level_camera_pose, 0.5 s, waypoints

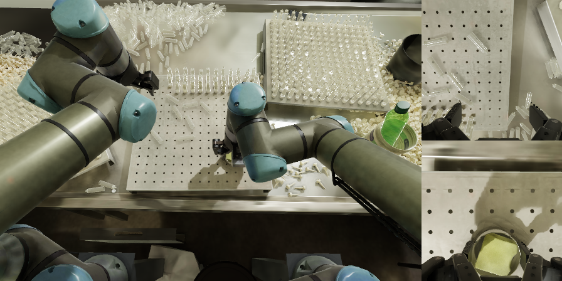R 82 698 277, 0 100 0, -100 0 0, 62. L -209 554 417, 0 97 25, -100 0 1, 87. Camera 767, 1 90 43, 100 -1 0
R520675319500600500400500500062 L448638354500597525400500501087

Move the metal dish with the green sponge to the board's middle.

R507667319500600500400500500021
